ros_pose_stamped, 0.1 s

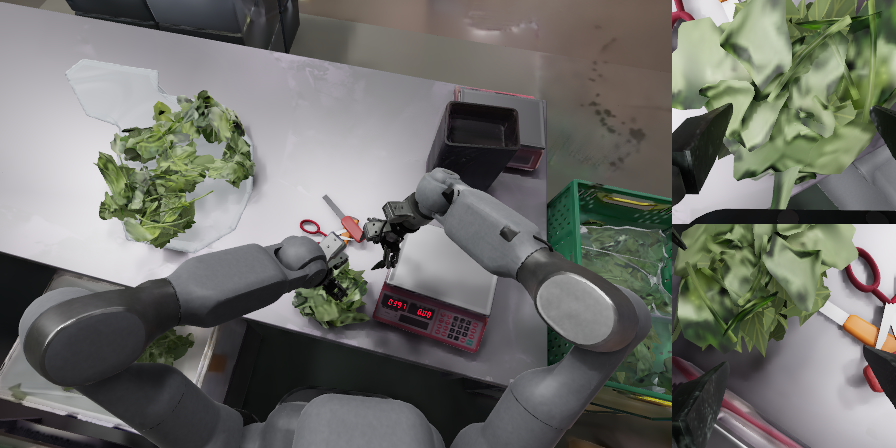R 465 -3 156, -18 43 -88, 90 43 2, 88. L 383 88 143, 20 -15 -97, -64 -76 -1, 88. Camera 103 37 1076, 43 5 -90, 12 -99 0
right_pose: {position: {x: 0.4651, y: -0.0030, z: 0.1557}, orientation: {x: -0.516, y: -0.822, z: -0.138, w: 0.199}}
right_gripper: {position: 0.0880}
left_pose: {position: {x: 0.3832, y: 0.0884, z: 0.1426}, orientation: {x: 0.932, y: -0.342, z: 0.119, w: 0.036}}
left_gripper: {position: 0.0878}

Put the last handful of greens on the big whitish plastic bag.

right_pose: {position: {x: 0.4652, y: 0.0049, z: 0.1524}, orientation: {x: -0.478, y: -0.845, z: -0.125, w: 0.204}}
right_gripper: {position: 0.0882}
left_pose: {position: {x: 0.3624, y: 0.1062, z: 0.1506}, orientation: {x: 0.935, y: -0.338, z: 0.103, w: 0.033}}
